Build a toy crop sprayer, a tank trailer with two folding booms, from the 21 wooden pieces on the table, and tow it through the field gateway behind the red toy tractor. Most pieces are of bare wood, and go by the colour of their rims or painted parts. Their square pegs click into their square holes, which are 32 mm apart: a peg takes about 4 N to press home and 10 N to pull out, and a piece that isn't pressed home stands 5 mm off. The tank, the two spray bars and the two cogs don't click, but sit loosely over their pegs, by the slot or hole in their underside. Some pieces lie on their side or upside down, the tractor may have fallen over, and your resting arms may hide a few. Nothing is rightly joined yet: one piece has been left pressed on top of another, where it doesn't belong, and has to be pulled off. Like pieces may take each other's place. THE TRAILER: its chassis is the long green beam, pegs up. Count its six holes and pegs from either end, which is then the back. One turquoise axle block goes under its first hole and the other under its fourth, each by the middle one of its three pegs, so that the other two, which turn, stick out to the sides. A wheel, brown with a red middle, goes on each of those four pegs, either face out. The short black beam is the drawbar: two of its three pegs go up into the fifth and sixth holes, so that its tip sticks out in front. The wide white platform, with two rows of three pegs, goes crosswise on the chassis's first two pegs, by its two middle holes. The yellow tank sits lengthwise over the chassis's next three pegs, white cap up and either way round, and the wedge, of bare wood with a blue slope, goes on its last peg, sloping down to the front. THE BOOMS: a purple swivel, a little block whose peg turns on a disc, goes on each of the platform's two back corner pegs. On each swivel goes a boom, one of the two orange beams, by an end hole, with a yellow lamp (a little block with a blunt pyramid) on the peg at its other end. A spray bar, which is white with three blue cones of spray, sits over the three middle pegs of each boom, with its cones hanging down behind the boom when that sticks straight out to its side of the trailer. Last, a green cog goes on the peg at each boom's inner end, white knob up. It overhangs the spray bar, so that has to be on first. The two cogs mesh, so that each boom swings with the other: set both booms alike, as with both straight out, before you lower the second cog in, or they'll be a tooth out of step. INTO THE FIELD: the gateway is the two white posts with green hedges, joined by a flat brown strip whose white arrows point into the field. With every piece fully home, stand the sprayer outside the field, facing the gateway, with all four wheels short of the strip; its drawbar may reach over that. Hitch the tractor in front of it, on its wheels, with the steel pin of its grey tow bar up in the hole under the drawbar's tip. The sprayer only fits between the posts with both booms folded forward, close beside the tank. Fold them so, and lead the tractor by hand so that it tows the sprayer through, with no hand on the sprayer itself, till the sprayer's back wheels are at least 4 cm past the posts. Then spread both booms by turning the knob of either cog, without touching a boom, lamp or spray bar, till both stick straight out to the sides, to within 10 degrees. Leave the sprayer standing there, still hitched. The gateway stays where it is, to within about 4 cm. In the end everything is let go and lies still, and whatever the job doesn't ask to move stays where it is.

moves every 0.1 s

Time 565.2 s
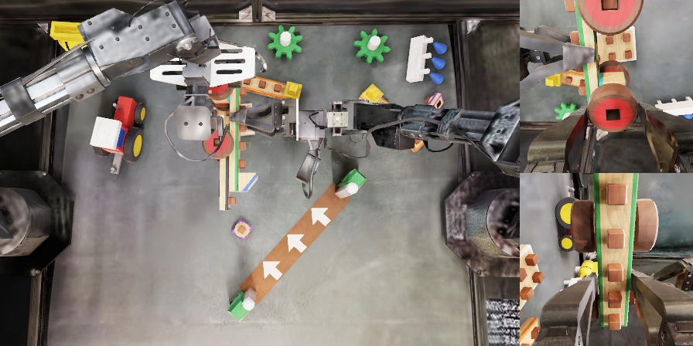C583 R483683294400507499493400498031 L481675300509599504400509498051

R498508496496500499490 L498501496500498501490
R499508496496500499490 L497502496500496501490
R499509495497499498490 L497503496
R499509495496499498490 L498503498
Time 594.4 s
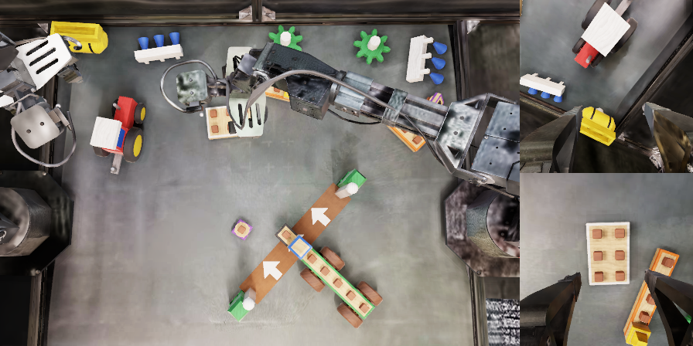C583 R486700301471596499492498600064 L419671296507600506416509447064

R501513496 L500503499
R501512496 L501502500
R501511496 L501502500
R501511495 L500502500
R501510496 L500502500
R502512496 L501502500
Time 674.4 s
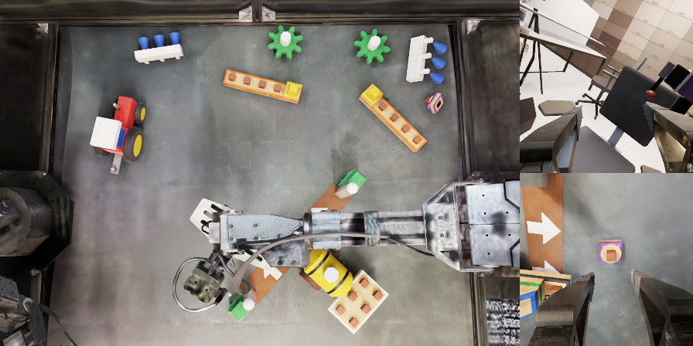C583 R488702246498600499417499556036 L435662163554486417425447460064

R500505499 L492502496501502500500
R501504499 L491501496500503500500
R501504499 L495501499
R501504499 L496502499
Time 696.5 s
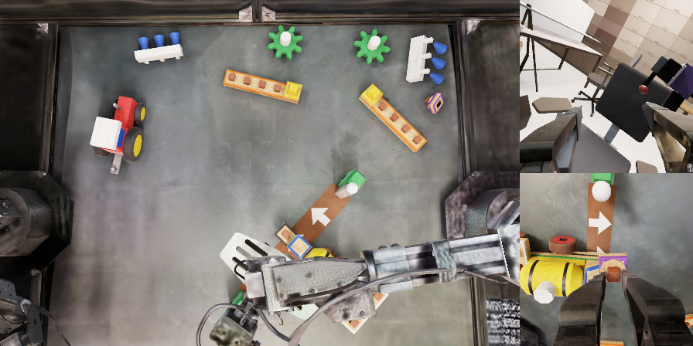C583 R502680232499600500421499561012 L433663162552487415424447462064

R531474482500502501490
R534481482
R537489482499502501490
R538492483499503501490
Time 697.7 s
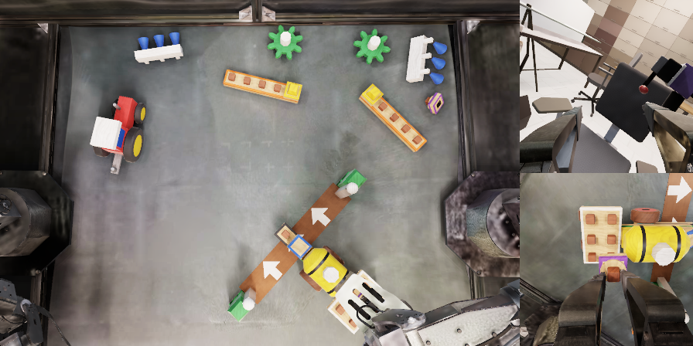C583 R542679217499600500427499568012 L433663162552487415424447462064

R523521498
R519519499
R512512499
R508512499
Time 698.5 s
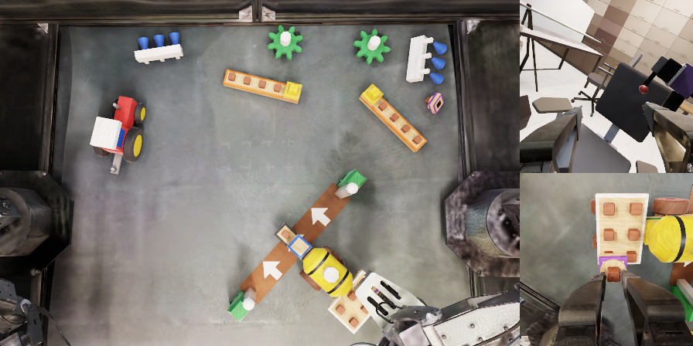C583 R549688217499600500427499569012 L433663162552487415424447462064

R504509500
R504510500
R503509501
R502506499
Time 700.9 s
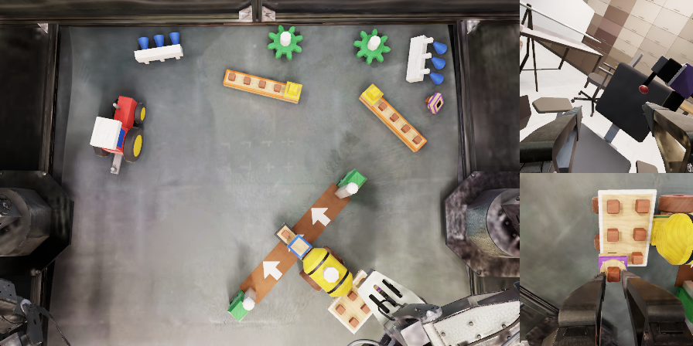C583 R551691216499600500428499569012 L433663162552487415424447462064

R499503503498502500490
R499505502
R498506503500501500490
R500509503
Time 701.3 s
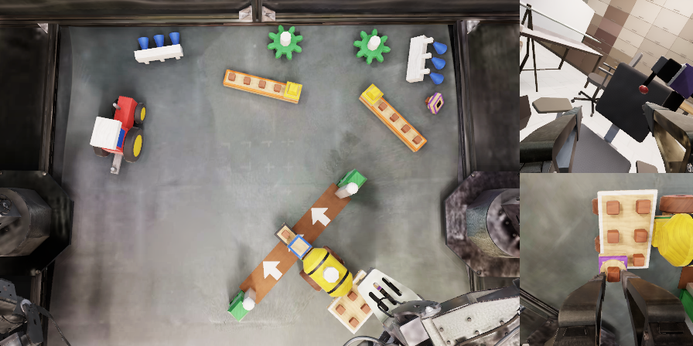C583 R551692216498600498429500570012 L433663162552486415424447462064

R500508503
R500508502
R499507502
R500508502
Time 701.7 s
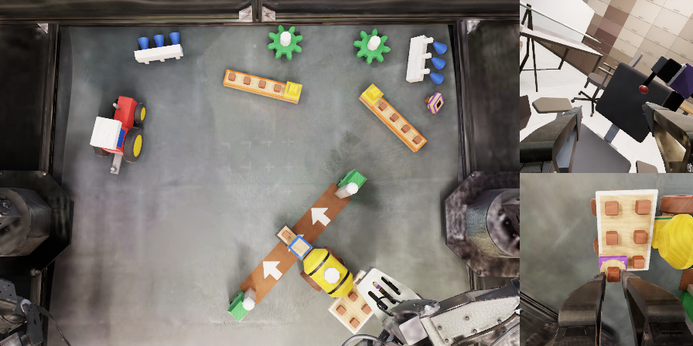C583 R551694217498600498429500570012 L433663162552486415424447462064

R500506502
R499504502
R501504502
R500503501
R500503502
R500503502
R499503502
R500503502
R500503502
R500503502
R500503501
R500503502
R500503502
R500503503
R500502502
R499502501
R500503502
R500503502
R500505502502499499490
R501507501
R503510502502499499490
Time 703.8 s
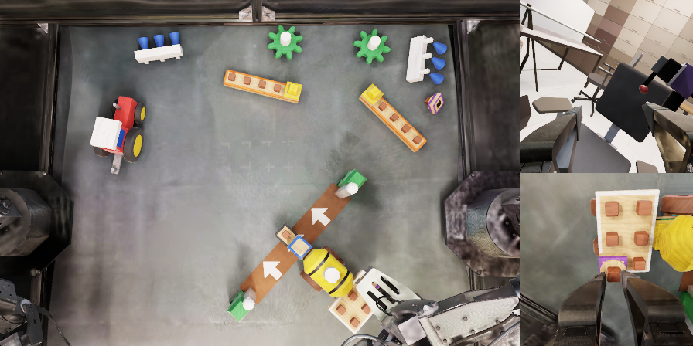C583 R551695217498600499429499570012 L433663162552487415424447462064

R504512503502499498490
R506514504503500497490
R506515505503500496490
R506514504503499496490
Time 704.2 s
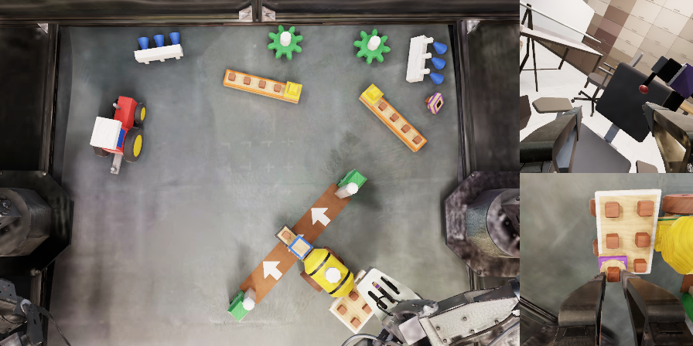C583 R551696217498600500428499570012 L433663162552487415424447462064

R506513504503499496490
R505513505503500496490
R506513504502500496490
R506513504502500496490
R501506501501499498490
R498500499500500500490
R498500499
hold
hold
R498501500
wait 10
R499502499
R500502500
hold
R499501500500500500516
R500502499500499500516
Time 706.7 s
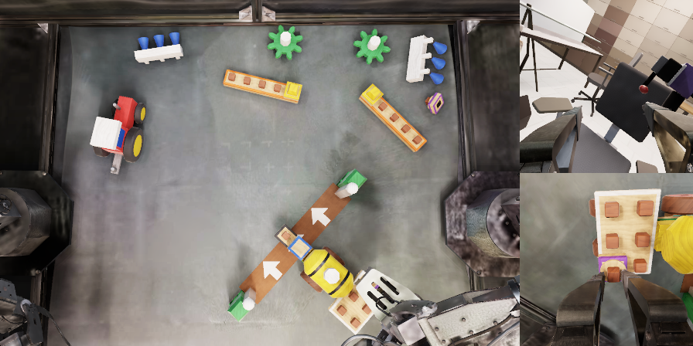C583 R551696217498600500428499570020 L433663162552487415424447462064

R500501500500499500512
hold
hold
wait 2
R499483502500501500500
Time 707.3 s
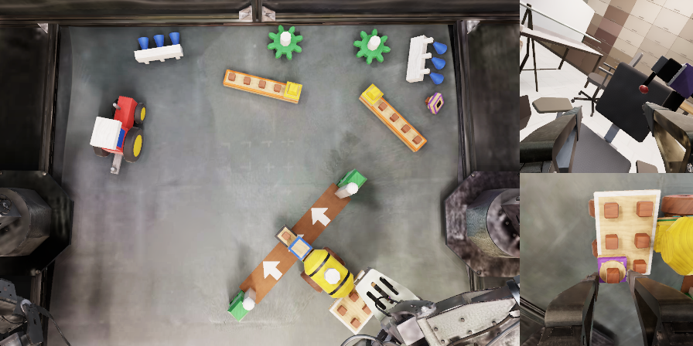C583 R551696217498600500428499570026 L433663162552487415424447462064

R498464504
R493462515499506502527
R488469528498511502527
R486477534499514502515
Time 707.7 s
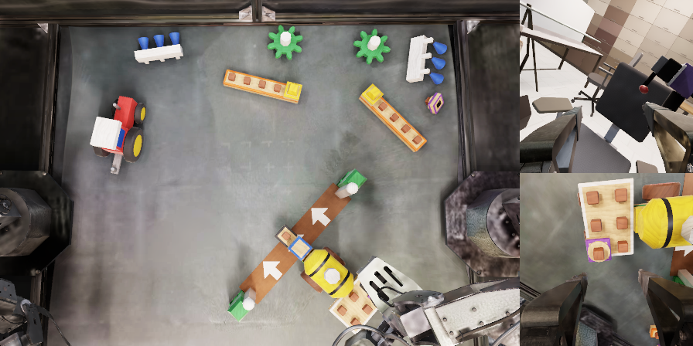C583 R549687223499600500434499575051 L433663162552487415424447462064

R489485537499515501500
R491490537499514501500
R492494537499514501500
R494494539499514502500
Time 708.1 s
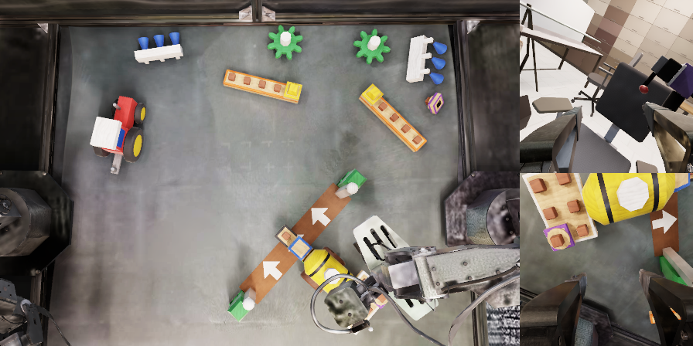C583 R547685235499600500448500585052 L433663162552487415424447462064

R497496540500515502500
R499496538500515501500
R502498539500514501500
R504499541500515501500
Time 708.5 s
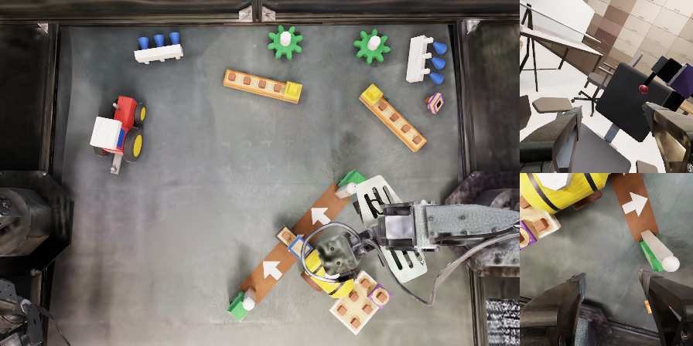C583 R546684247498600500462500592052 L433663162552487415424447462064

R505498538500514501500
R507498538499515501500
R510498539499515501500
R511499537500514501500
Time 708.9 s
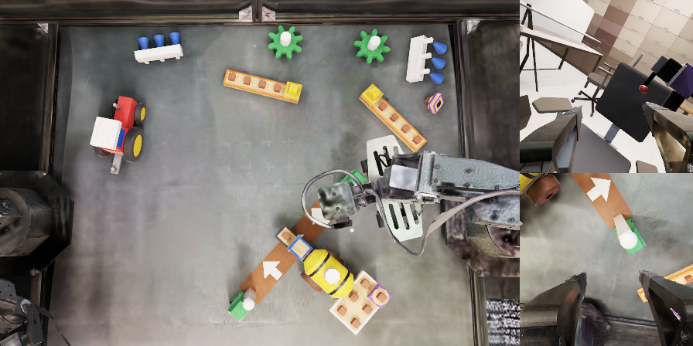C583 R548684262498600499481500598052 L433663162552487415424447462064

R513499536500515500500
R515499536500515500500
R516498534500514501500
R519499534500515501500
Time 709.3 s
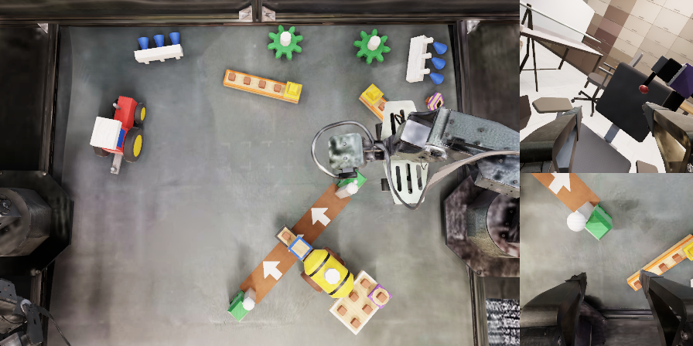C583 R553684274498600500499500600052 L433663162552487415424447462064

R520498534500515501500
R520499531500514500500
R522499530500514501500
R525499530500515501500
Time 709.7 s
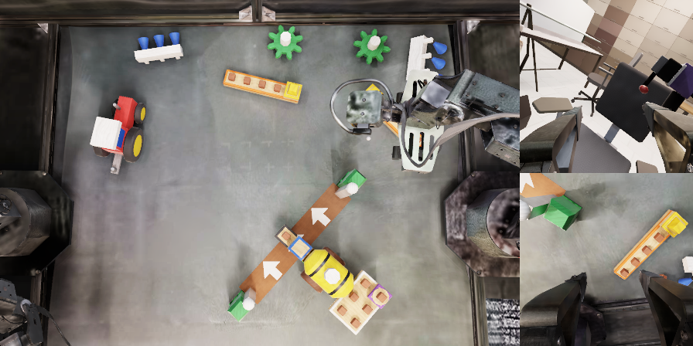C583 R560684285497600500517501599052 L433663162552487415424447462064

R524499527500514501500
R527503526500514500500
R528507525500514500500
R528507524500514500500
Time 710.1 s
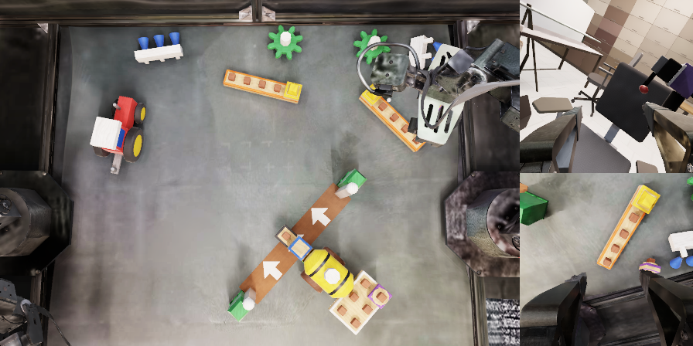C583 R569685295497600500534501594052 L433663162552487415424447462064

R527513523500514500500
R527520520500513500500
R528524519500513500500
R527527516499512500500
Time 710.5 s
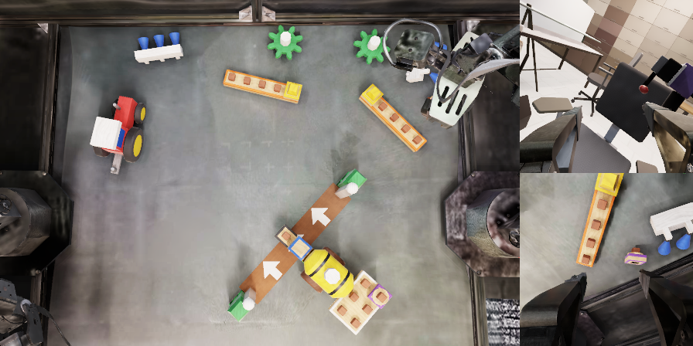C583 R579691302497600501549500587052 L433663162552487415424447462064

R525526513500511500500
R523524509500509500500
R519520506500507500500
R512513504500505500500
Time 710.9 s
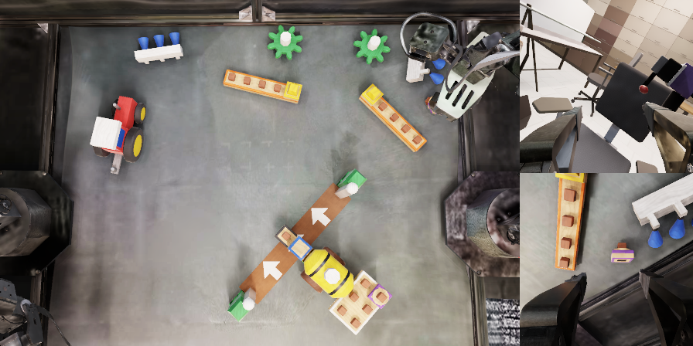C583 R586699305497600502557500582052 L433663162552487415424447462064

R508512501499503500500
R507513500499502500500
R506512501499503500500
R506511500
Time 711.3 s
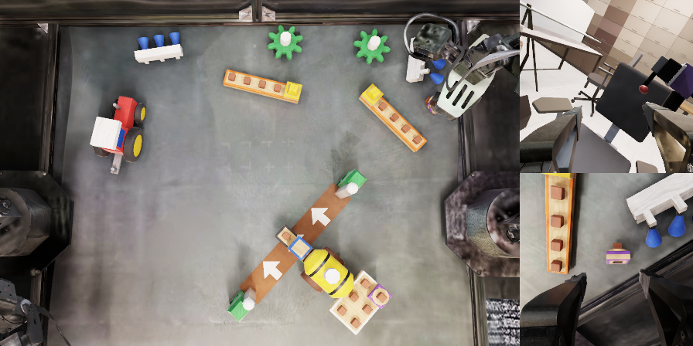C583 R588702306497600501560501580052 L433663162552487415424447462064

R505510499
R505509499500502500500
R505509499
R505509499500502500500
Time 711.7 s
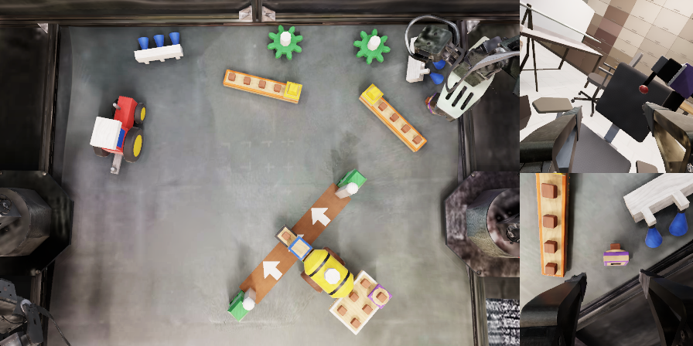C583 R589705306497600502561500579052 L433663162552487415424447462064

R504507499
R503504499
R502502498
R501502498
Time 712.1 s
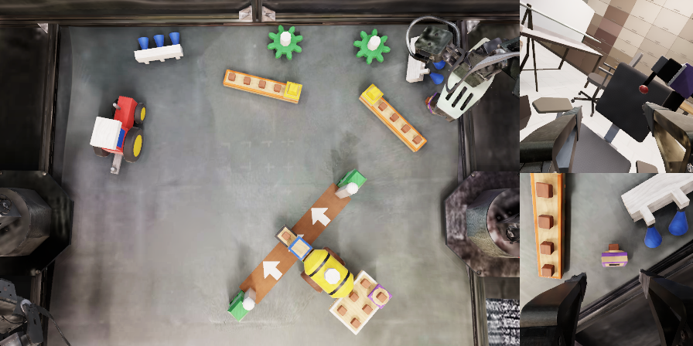C583 R589706306497600502562500579052 L433663162552487415424447462064

R502502499
R502502498
R501501498
hold
R502501498
hold
R502501498
R501501498
hold
R501501499
R501501499
R502508499500499499500
R501514500501498498500
R502519499
R500517499
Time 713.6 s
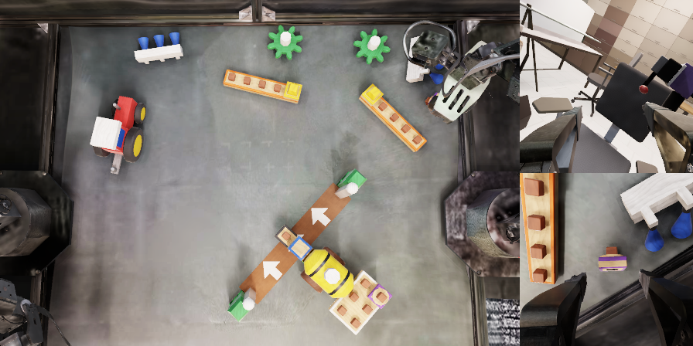C583 R590711307498600503561499580052 L433663162552487415424447462064

R500515498
R500512498
R500508498
R500508498
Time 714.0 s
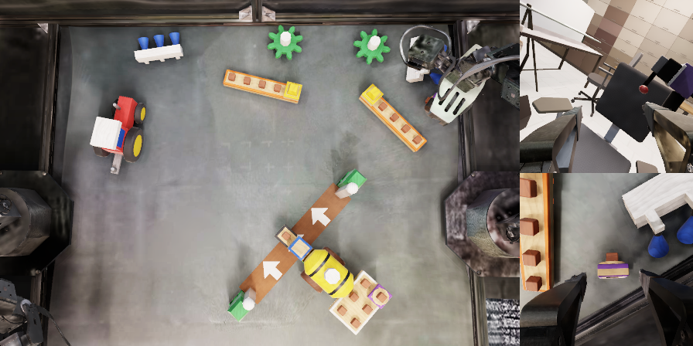C583 R590714307499600503560499580052 L433663162552487415424447462064

R499508498
R499509498
R500510496
R500506497
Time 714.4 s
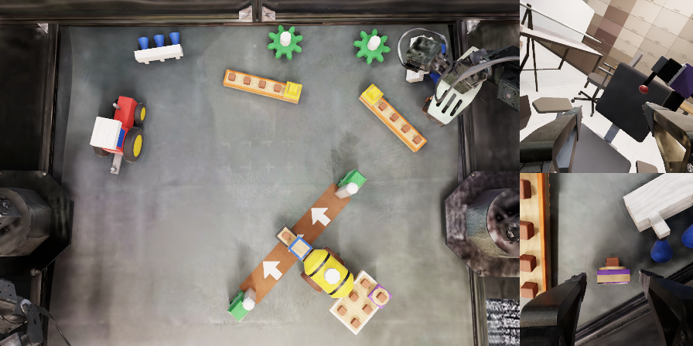C583 R590717307499600503560499580052 L433663162552487415424447462064

R500503497
R500502498
R499502498
R499501497499500500460
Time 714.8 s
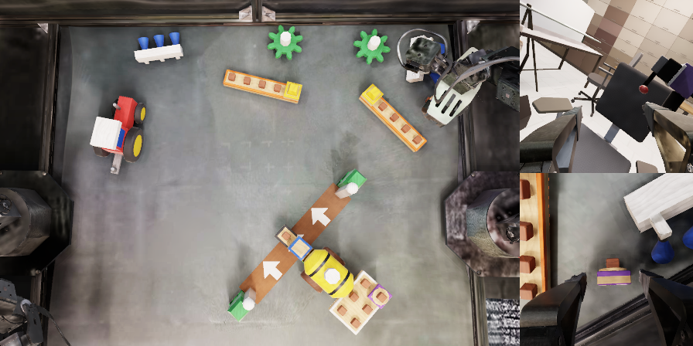C583 R590717307499600503560499580046 L433663162552487415424447462064

R499501498500500500460
R500501497499499499460
R500501497500500500470
R499501498500500500470
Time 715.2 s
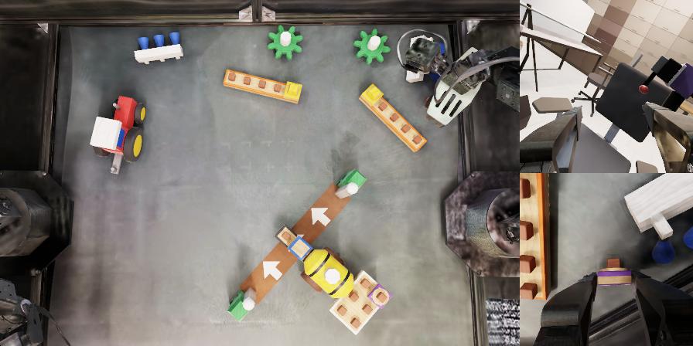C583 R590717307499600503560499580030 L433663162552487415424447462064

R500501497500500500470
R499501498
R500501498
R500501497
R499501498
R499501497
R499500498
R499501498
R500501498
R499501498
R499501498
R500500498
R500501498
hold
hold
R500501498
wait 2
R499501497
R499500498
R500501498
R500501498
R499500498
R492488500500498500490 L514499505498497502469
R485475502502498500490 L528500510495494505469
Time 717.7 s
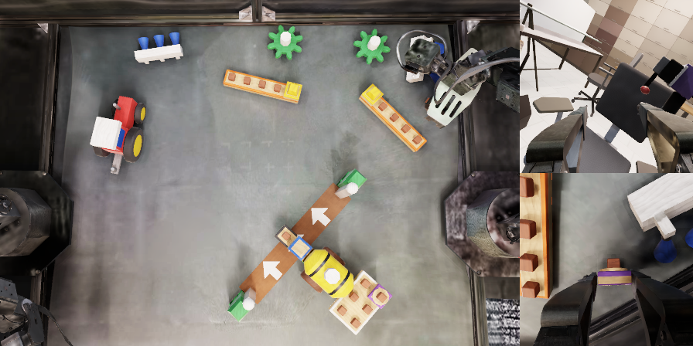C583 R589716306499600502560499580030 L435663162553487416426445462045

R484474503503498500490 L530500511495493505481
R475478503504496500490 L532499513495493505500
R467482500503494499490 L532498514494494505500
R460482498504493498490 L538499518493492505500
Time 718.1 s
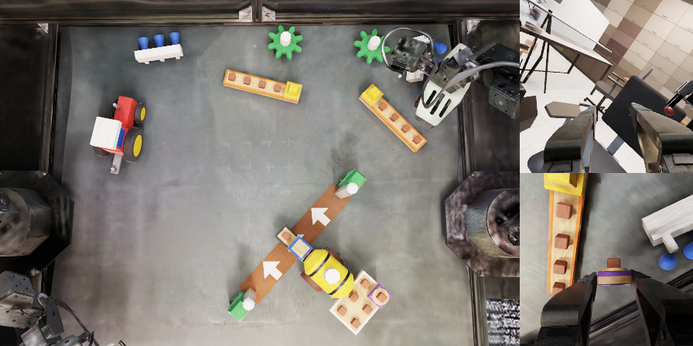C583 R581709306500600505555496583030 L446664168561486422434437460034

R472487500503495499490 L526498513494495503500
R472488498503495499490 L524498513494495503500
R469487496503496499490 L527498517493495504500
R461484493504494500490 L533498521492493504500
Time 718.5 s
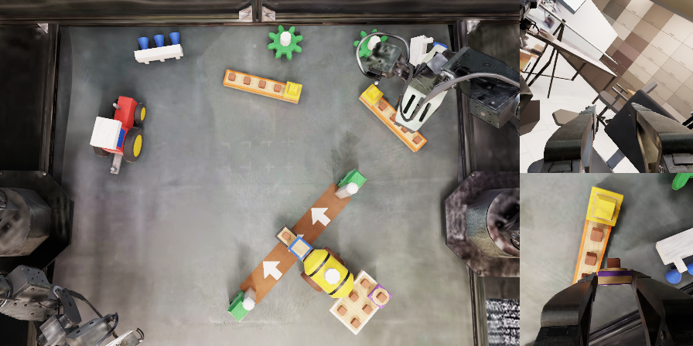C583 R572706304501600508551493586030 L454664173566484427439431460034

R471487495503495500490 L525499516495495503500
R472487493504496500490 L523498516495495502500
R469486491504496501490 L526498520493495503500
R462483487505494501490 L532499525492493504500
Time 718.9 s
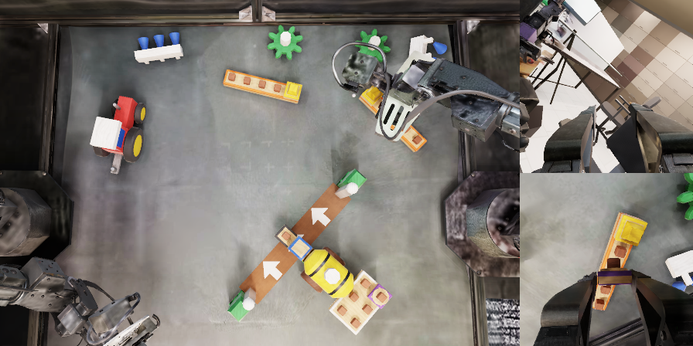C583 R560702300501599512545489589030 L464665181572482434446425462034

R472488491503496501490 L524498518494495503500
R474487489503496501490 L521499518495495502500
R472485487504497501490 L523500522493495503500
R465482482505495502490 L528500529492493503500
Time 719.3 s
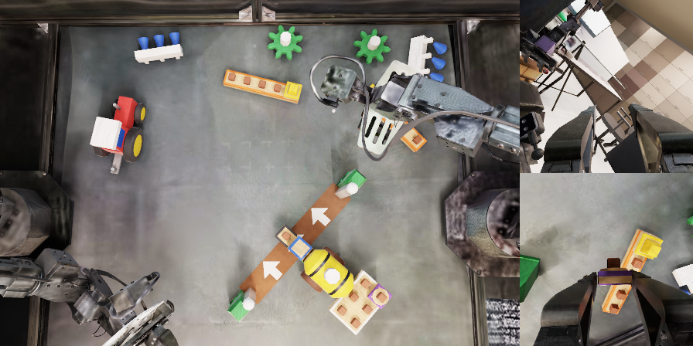C583 R551698295500599516541486590030 L472665189578480440452420465034

R473486487504496502490 L522499522494495502500
R475486486504496502490 L519498522494496501500
R474484483504497502490 L520500525493496502500
R468482477504496503490 L525498532492493502500
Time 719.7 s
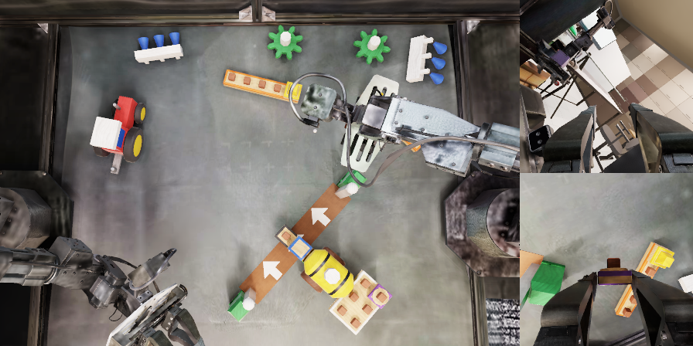C583 R542694289497598519537483591030 L479666198582478447457415469034

R476486483503497502490 L519498524494495501500
R477485483503497503490 L516500523495496501500
R476483481504497503490 L518499528493495501500
R471481474505496504490 L521499534492494502500
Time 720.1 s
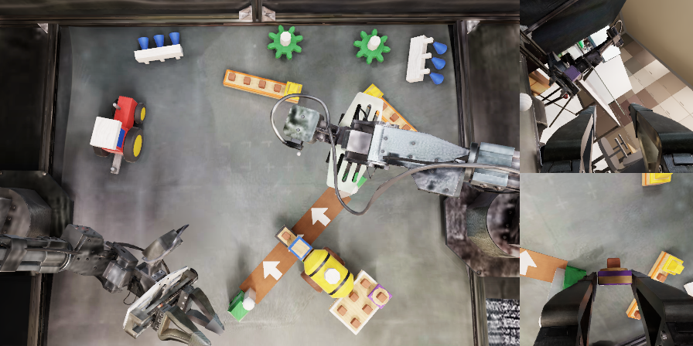C583 R535690282494597522533481592030 L484667207585477453461412473034

R479485480503497503490 L516497525494496501500
R481485479503497503490 L514499525494496501500
R480483477503498504490 L515498529493496500500
R477481469504496505490 L517500535492494501500
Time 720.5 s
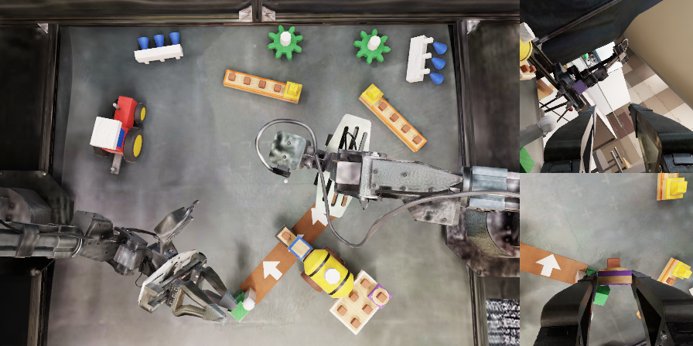C583 R529686273491596525530479593030 L489668217588476460465409478034

R482485478503497504490 L514499528494495500500
R484485477503497504490 L512498527495496500500
R483483475503498505490 L512499530493496500500
R480480467503497506490 L514499538492494500500
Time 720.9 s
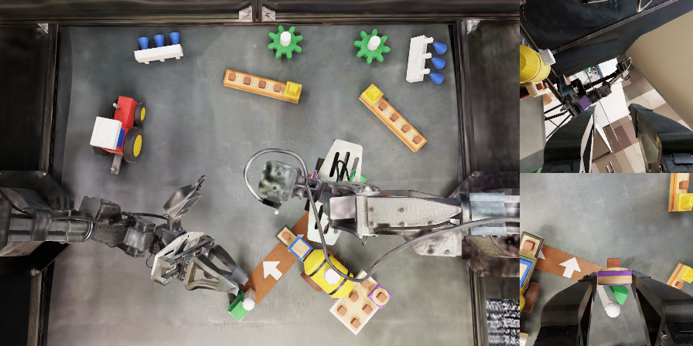C583 R523683264486595527528477593030 L493669228591474467468407484034

R485483475502497505490 L510499527495496500500
R487483475502497505490 L514496516497497499500
R487481473502498505490 L520492510497498499500
R485480465502497506490 L524492510497498499500
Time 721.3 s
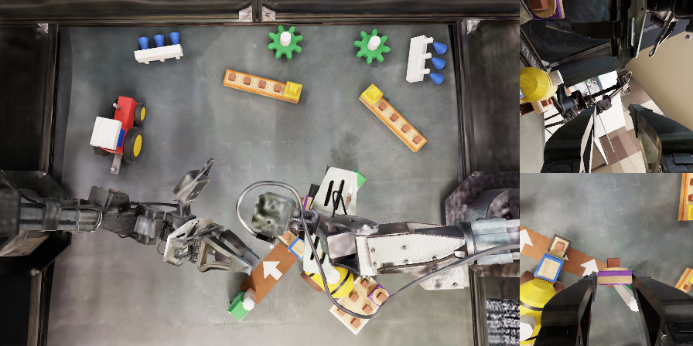C583 R519678254481594528525477594030 L498668234592473471468406488034

R489484474502498505490 L517493508498498499500
R490483475501498506490 L510496507
R490482473501499506490 L505496504
R490481469501498506490 L502498504
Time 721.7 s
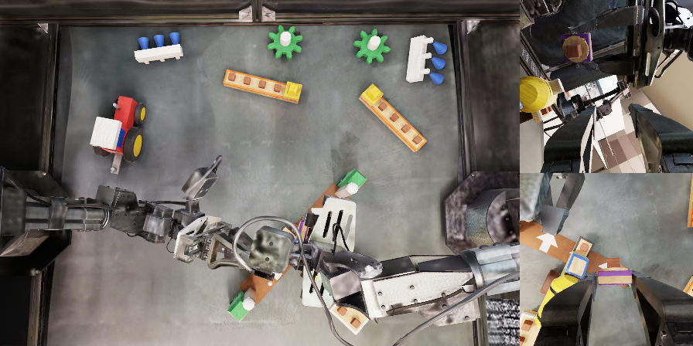C583 R517675244475593529524477594030 L501668235592472473468406488034

R492483473501497505490 L502497503
R494485478501498505490 L502497504
R495487484501500505490 L502497502
R495487485500500504490 L502497503
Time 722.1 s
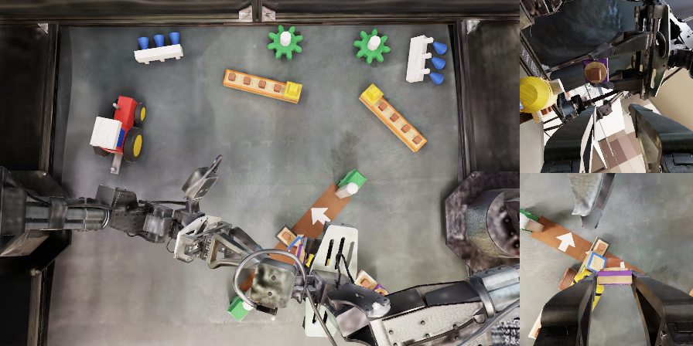C583 R516672236471591528522477595030 L501668235592472473468406488034

R495487487500499504490 L502497503
R497488489500500504490 L502497503
R496490491500500504490 L502497504
R496488492500500504490 L502497502
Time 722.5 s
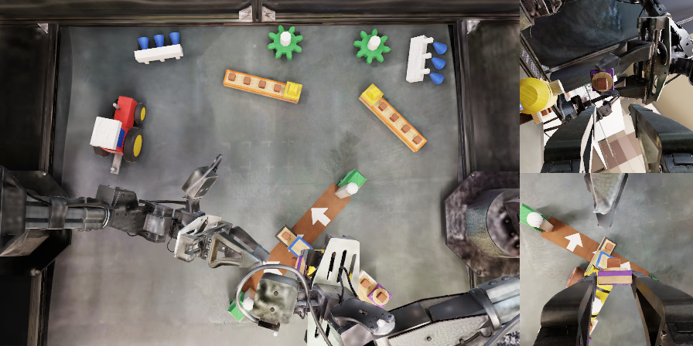C583 R515671232469591528521478595030 L501668235592472473468406488034

R496489492500500503490 L501498501
R496489492501500503490 L501497501
R496490494500500503490 L501497501
R497493496 L501497501
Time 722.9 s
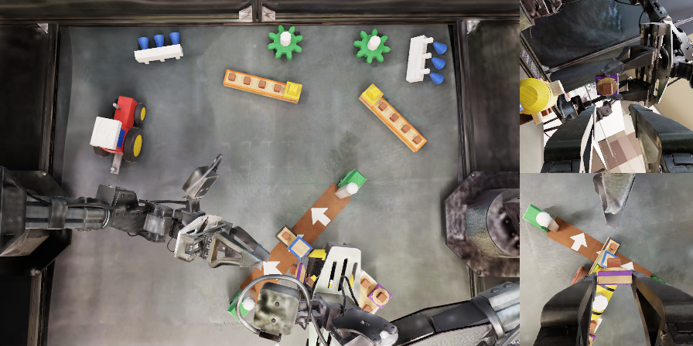C583 R515670230469591528521478595030 L501668235592472473468406488034

R496492499500501503490 L501498501
R497493499 L501498501
R497493499 L501498501
R497493499 L501497501
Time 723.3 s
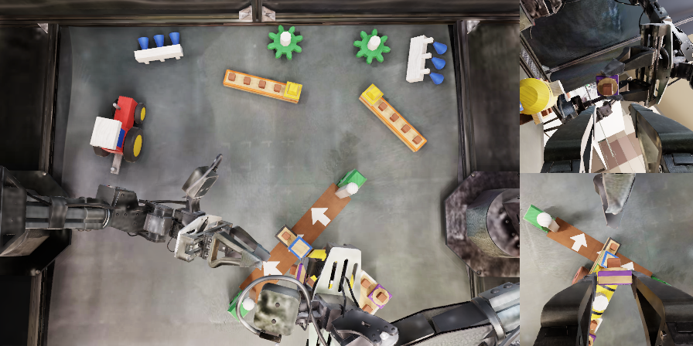C583 R515669230468591528521478595030 L501668235592472473468406488034

R497494500 L501498501
R496493500 L501498500
R496492500 L501498501
R496493500 L501498501
R497493500 L501497500
R497492500 L501498501
R496493501 L501498501
R496493500 L501497501
R497493500
R496493500 L505497497
R497492500 L509497495499501499500
R496492501 L510498494
R497493501 L508499492
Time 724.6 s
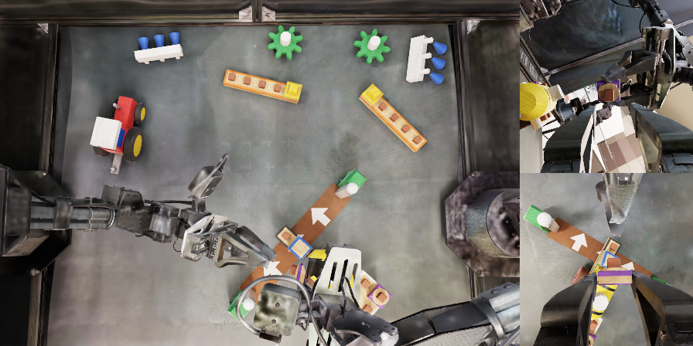C583 R515669230468591528521478595030 L504667235592471474468406489034

R497492500 L507499492
R496493501 L507497494
R496493500 L508497493500501498500
R497493501 L508497494
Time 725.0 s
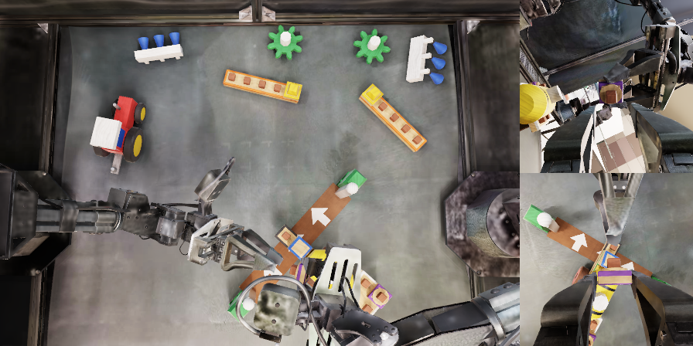C583 R515669230468591528521478595030 L506667234592471474467406489034

R496493501 L506497494
R497493499 L503497496
R496493500 L501498497
R496492500 L501497496
R497494500 L501497496
R497493499 L500498497
R496492500 L500498497
R496493501 L500497497
R497493500 L500498497
R497493500 L500497495
R497493501 L500498497
R497493500 L499498496
R497493500 L500498496
R497493500 L500497497
R497493500 L499498496
R497493501 L500498497
R497493500 L500498496
R497493500 L504496494
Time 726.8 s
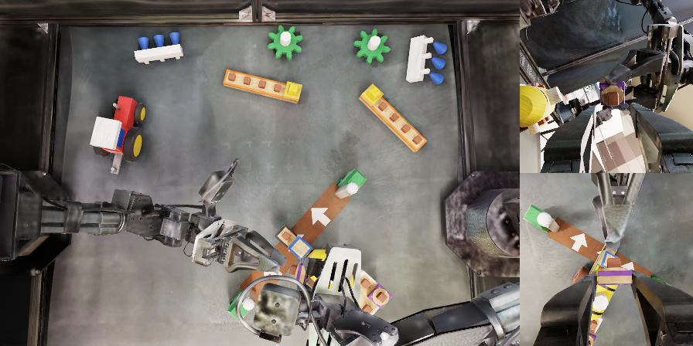C583 R515669230468591528521478595030 L508667234592471473467406489034

R496492501 L507494492501501499500
R496493500 L508495491
R497493501 L506496492502501499500
R497493500 L506495493
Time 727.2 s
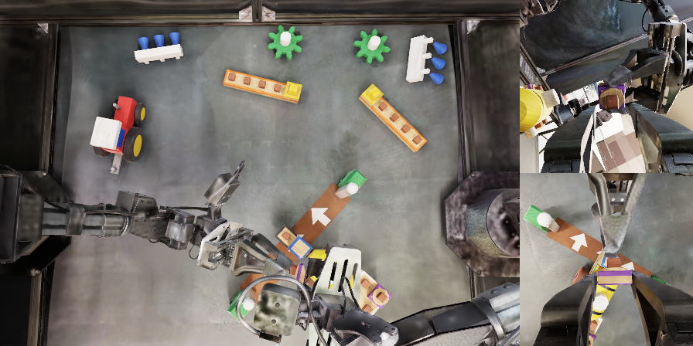C583 R515669230468591528521478595030 L510666232592470473466406489034

R496493501 L506494493
R497493500 L507495493
R497493500 L507497495500501500500
R496493500 L504495495
